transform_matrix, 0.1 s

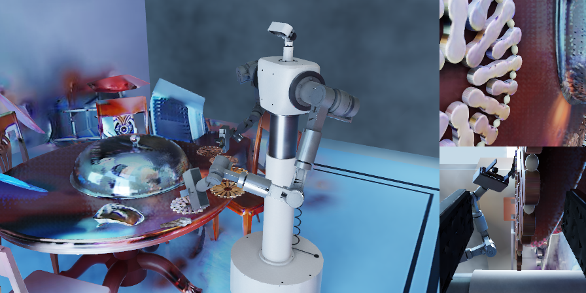R 131 -584 10, 60 80 -1, 0 -1 -100, 46. L 542 103 58, 18 -80 -58, 10 -57 82, 93. Camera 948 1676 882, -32 -88 -34, -94 34 0
right matrix: 0.798 0.002 0.603 0.131 -0.603 -0.008 0.798 -0.584 0.006 -1.000 -0.005 0.010; gripper: 0.046
left matrix: 0.979 0.100 0.176 0.542 0.202 -0.569 -0.797 0.103 0.020 0.816 -0.578 0.058; gripper: 0.093

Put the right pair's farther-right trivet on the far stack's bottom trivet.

right matrix: 0.796 0.001 0.605 0.137 -0.605 -0.007 0.796 -0.577 0.005 -1.000 -0.005 0.008
left matrix: 0.982 0.098 0.160 0.530 0.187 -0.575 -0.797 0.107 0.014 0.812 -0.583 0.055; gripper: 0.094
